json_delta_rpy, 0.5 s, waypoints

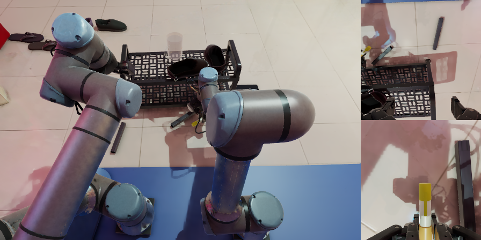R 473 -41 48, 0 -1 -100, 80 60 -1, 21. L 376 291 435, 48 0 -88, -2 100 -1, 87. Camera -177 37 985, 56 3 -83, 5 -100 0

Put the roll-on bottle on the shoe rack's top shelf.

{"right": {"position": {"x": -44.5, "y": 62.9, "z": 124.8}, "rotation": {"roll": -1.9, "pitch": -0.4, "yaw": 41.4}, "grip": 0.00}}
